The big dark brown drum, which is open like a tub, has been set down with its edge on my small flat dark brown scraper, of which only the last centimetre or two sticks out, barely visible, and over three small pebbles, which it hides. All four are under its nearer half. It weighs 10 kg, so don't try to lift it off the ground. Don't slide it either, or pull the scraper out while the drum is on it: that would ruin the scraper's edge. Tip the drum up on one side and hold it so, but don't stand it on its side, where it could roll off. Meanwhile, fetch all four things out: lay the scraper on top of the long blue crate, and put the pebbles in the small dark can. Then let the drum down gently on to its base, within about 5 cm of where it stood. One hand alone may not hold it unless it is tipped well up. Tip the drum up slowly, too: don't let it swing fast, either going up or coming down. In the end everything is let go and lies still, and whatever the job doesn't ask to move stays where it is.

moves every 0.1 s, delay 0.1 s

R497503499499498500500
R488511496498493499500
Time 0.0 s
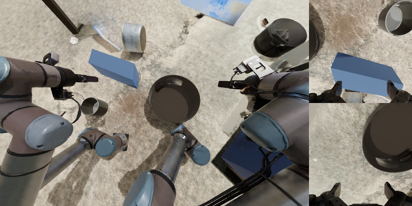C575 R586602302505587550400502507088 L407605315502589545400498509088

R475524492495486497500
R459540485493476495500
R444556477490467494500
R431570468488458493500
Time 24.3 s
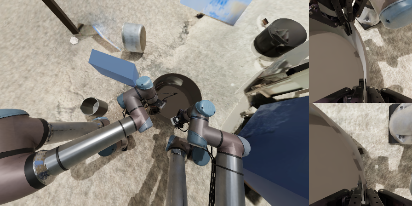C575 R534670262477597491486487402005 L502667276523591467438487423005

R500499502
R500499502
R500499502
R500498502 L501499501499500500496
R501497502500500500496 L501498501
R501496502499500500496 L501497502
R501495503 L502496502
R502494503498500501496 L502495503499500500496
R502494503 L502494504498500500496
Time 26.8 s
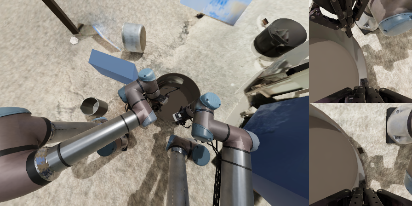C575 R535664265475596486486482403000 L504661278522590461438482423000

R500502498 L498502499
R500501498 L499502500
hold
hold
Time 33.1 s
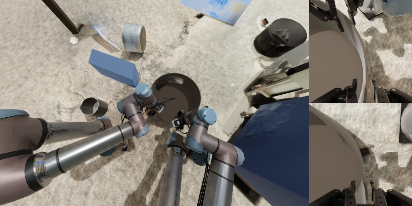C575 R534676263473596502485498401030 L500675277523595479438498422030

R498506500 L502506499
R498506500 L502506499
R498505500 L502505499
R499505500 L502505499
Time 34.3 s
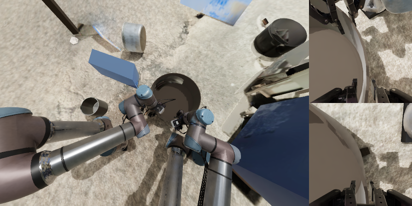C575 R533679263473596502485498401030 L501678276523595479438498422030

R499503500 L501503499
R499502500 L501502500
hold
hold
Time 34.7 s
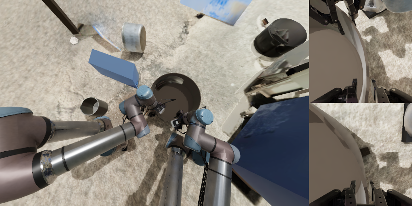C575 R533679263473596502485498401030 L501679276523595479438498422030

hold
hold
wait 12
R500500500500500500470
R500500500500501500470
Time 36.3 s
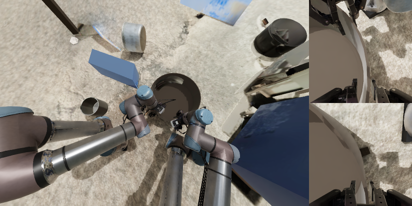C575 R533680263473596502485498401030 L501679276523595479438498422030

R500500500500501500470
hold
R500500500500500500481
R500500501500500500495
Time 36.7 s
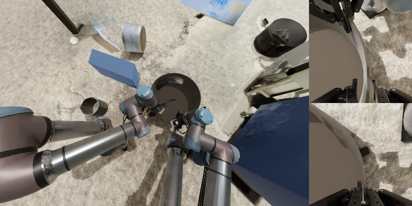C575 R533680263473596502485497401004 L501679276523595479438498422030

R500498498
R500500500
hold
R500500501
R500500502
R500500502
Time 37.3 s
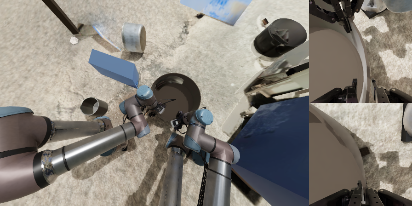C575 R533680263473596502484497401005 L501679276523595479438498422030

R500500502
R500499502
R500499503
R500499503
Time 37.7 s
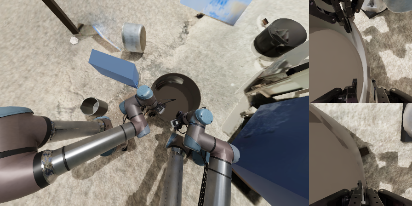C575 R533680262473596501485497401005 L501679276523595479438498422030

R500499503
R500499503
R500499503
R500499503
R500499503
R500499503
R500499503
R500499503501500500522
R500500500500500500522
R500500500500500500522
R501497496500500500522
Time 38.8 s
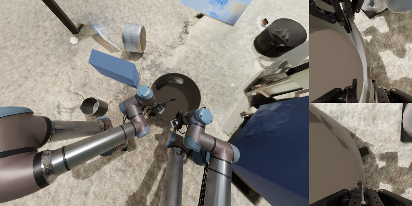C575 R533680263473596501485497401009 L501679276523595479438498422030

R501498494499500500513
R501498495
R501498497
R501499499
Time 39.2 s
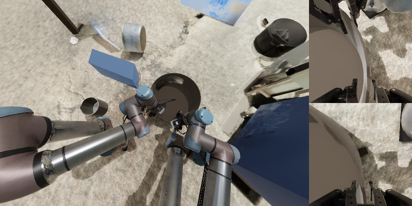C575 R533680262473596501484496401026 L501679276523595479438498422030

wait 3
R500499501
R500500502501500500500
R500500503
R500500504502499500500
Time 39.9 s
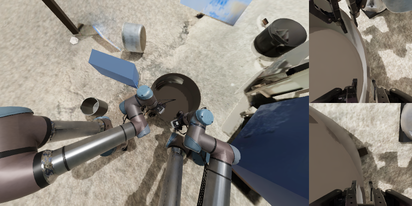C575 R533679262473596501485496401026 L501679276523595479438498422030

R499501504
R499501503
R499501501
R499502500
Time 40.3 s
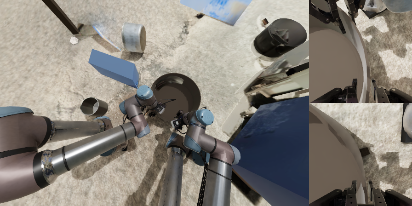C575 R533679263473596502485498401026 L501679276523595479438498422030

R499502499
R499502499
hold
hold
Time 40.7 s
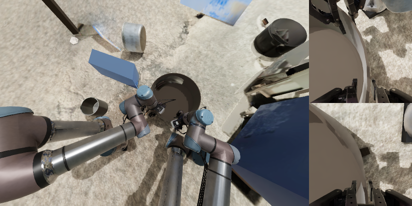C575 R533679263473596502485498401026 L501679276523595479438498422030

hold
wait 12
R500499501500500500474
R500500501500500500474
R500500500500500500474
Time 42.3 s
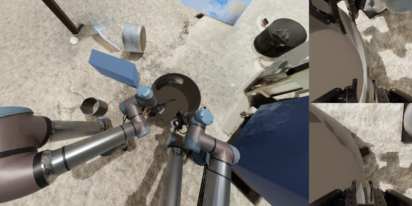C575 R533680263473596502485498401026 L501679276523595479438498422030

hold
R500500500500500500485
hold
hold
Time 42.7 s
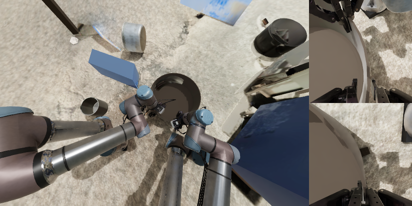C575 R533680263473596502485498401005 L501679276523595479438498422030

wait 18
L500500500500500500470
L500500500500500500470
L500500500500500500470
hold
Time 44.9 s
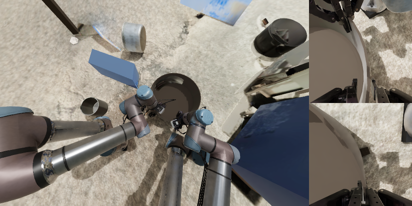C575 R533680263473596502485498401005 L501679276523595479438498422016

L500500500500500500485
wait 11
R500500500
R500499501 L501498501
L501498501
R501498502 L501497501
R501497502 L502496502
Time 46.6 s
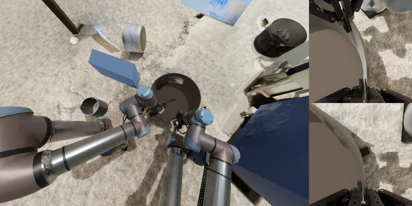C575 R533680263473596502485498401005 L501679276523595478438498422005

R501497503 L502495502
R501496503 L502494502
R501496503 L502494502
R501495503 L502494502
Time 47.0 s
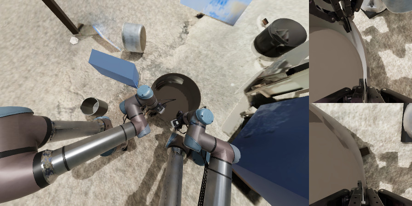C575 R533679263473596501485497401005 L501678276523595478438497422005

R501495503500500500496 L502494502499500499496
R501495503 L502494502
R501496503 L502495502
R501497503 L502496502
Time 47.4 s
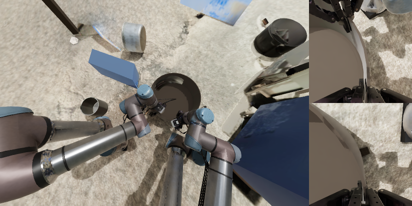C575 R533679263473596501485497401005 L501678277523595478438497422005

R501498502 L502496501
R500498502 L501497501
R500498502 L501497501
R500498502 L501497501
R500498502 L501497501
R501498502 L502497501
R501498502 L502497501
R501498502 L502496501
R501497503 L502495502
R501497503500501501496 L503495502
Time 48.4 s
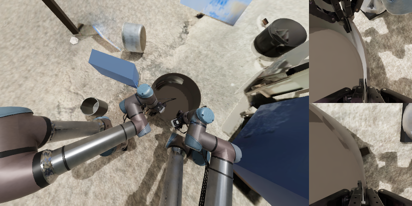C575 R533678263473596501486496401005 L501677277523595477438496422005

R501496503 L503494502
R502496503 L503493502499500500496
R502495504 L504492503
R502494504499500501496 L504492503
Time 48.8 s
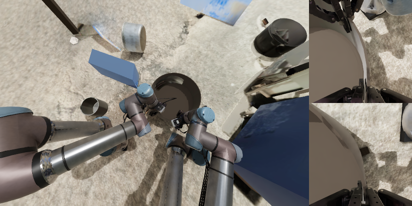C575 R534677264472596500485496401005 L502676277523595477438496422005

R502495503 L504492502
R502495503 L504492502498500500496
R502495503499500501496 L504493502
R502495503 L503493502
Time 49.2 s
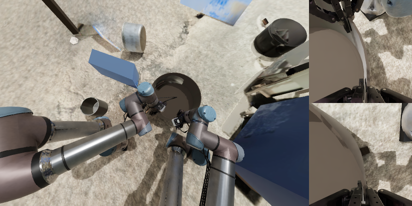C575 R534676264471596499485495401005 L502675278522595476438495422005

R502496503 L503493502
R501496502 L503494501
R501497502 L503495501
R501498502 L503496501
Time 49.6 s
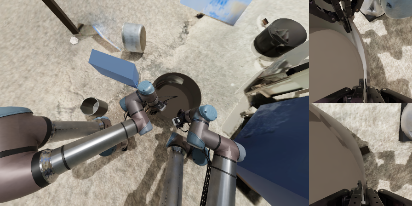C575 R534675264471596499485494401005 L502674278522594475438494422005

R501499501 L503497500
L503497500
L503497500
L503497500
L503498500
L503498500
R501499501 L502498500
R501499502 L502498500
R501499502 L502498500
R501498502 L502498500
R501498502 L502498501499500500496
R501497502500500500496 L502497501
R501497503 L502497501
R501496503 L502497501
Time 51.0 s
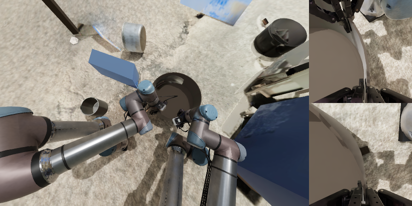C575 R534675265470596498485494401005 L502674278521594475438493422005

R501495503499500500496 L502496502
R501494504 L502495502499500500496
R501493504498500501496 L502494502
R501493504 L502493503498500501496
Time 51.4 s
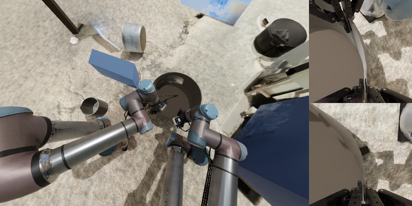C575 R534674265470595497485492401005 L502673279521594474438492422005

R501493504 L503493503
R502493505 L503493503
R502492505499500501496 L503493503498500501496
R502492505 L503493503
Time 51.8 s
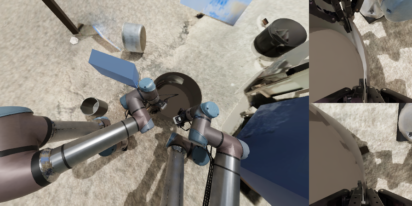C575 R535673265470595496485491402005 L503671279520594473438491422005

R501493504 L502494502
R501494504 L502495502
R501496503 L502497501
R500497503 L501498501
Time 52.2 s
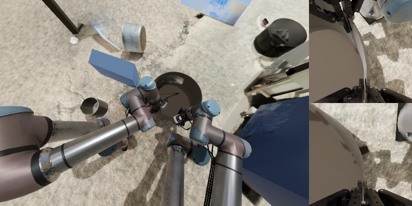C575 R535671266469595495485490402005 L503670280520594472438490422005

R500498502
R500498502
R500498502
R500498502
R500498502
R500498502
R500498502 L501499500
R500498502500500500496
R500498502 L501499500499500500496
R500498502 L502498500
R501497503 L502498501
R501496503499500501496 L502497501
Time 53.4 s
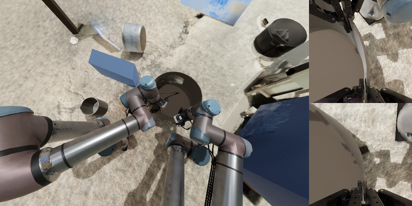C575 R535671266469595494485489402005 L503669280520594471438489422005

R501495503 L502496502498500500496
R501494504 L502495502
R502493504 L502494502
R502493505499500501496 L502493503498500501496
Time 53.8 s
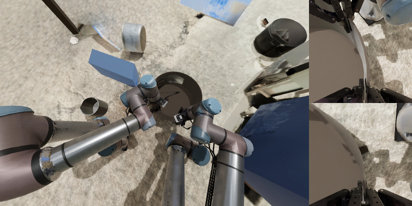C575 R535670266469595493486488402005 L503669280519593470438488422005

R502492505 L502493503
R502492505499500501496 L502493503
R502492505499500501496 L503493503498500501496
R502493505499500501496 L503493503
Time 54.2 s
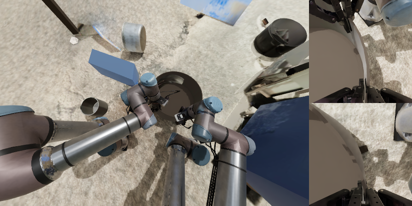C575 R536668267468594492486486402005 L504667281518593469438486423005

R502493505 L502494503
R501494504499500501496 L502495502
R501495504 L502496502
R501496503 L502497501
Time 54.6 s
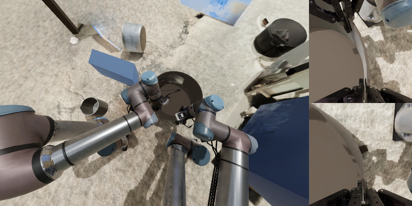C575 R536667268467594490486485402005 L504666282518593468438485423005

R500497503 L501498501
R500498502
R500499502
R500499502
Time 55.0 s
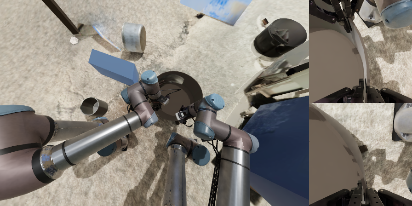C575 R536667268467594490486484402005 L504665282518593468438485423005

R500499502
R500499502
R500499502
R500499502 L501500500499500500496
R501498502
R501498503 L501499500
R501497503 L501499501
R501496503 L502498501
R501496504500501500496 L502497502499500500496
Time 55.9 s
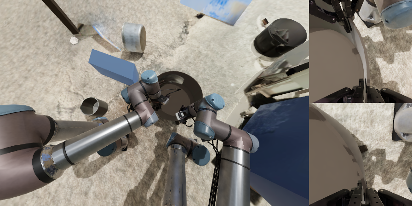C575 R536666268467594490486484402005 L504665282518593467438484423005

R501495504 L502496502
R501494504499500501496 L502496502498500501496
R501494504 L502495502
R502494504 L502495502
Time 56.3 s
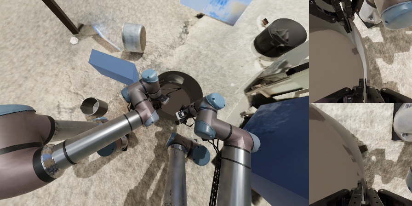C575 R536665268467594489486483402005 L504664282517592466438483423005

R502494504499500501496 L502495502
R502494504 L502495502498500501496
R501494504 L502495502
R501495504 L502496502
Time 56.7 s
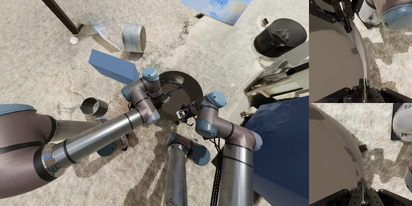C575 R537664269466593488486482403005 L505663283517592465439482423005

R501495504 L502497502
R501496503 L501498501
R501497503
R500498502
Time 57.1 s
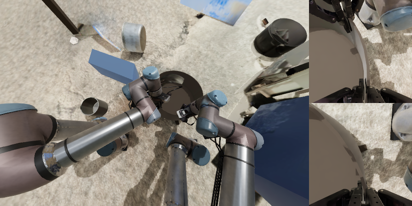C575 R537664269466593487486482403005 L505662283516592464439481423005

R500498502
R500499502
R500499502
R500499502
R500499502
R500498502500500501496
R500498502 L501500500
R500498502 L501499501
R501497503 L501499501
R501496503 L501498502
R501496504500500500496 L502497502499500500496
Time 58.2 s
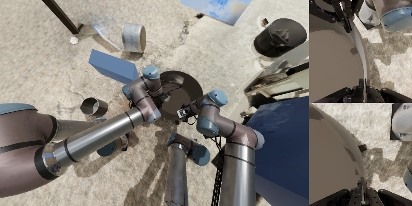C575 R537663269465593487486481403005 L505662283516592464439481423005

R501495504499500500496 L502496503
R501494505 L502495503498500501496
R501493505499500501496 L502494503
R501492505499500501496 L502494504
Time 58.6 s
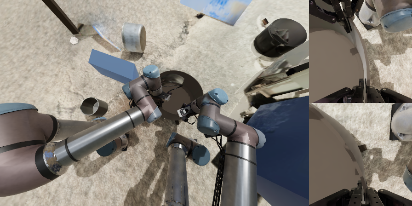C575 R537663270465593486486480403005 L505661284516592463439480424005

R502492505499500501496 L502493504498500501496
R502491505498500502496 L502493504
R502491505 L503493504498500501496
R502492505 L502493504
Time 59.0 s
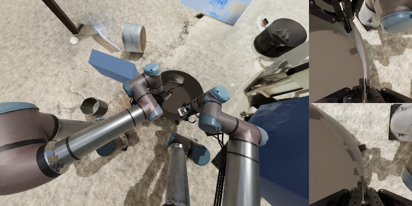C575 R538661271465592484487478403005 L506659285515591462439478424005

R501492505498501501496 L502493504498500501496
R501492505 L502493504
R501492506498500501496 L502493504498500501496
R502492506 L502493504
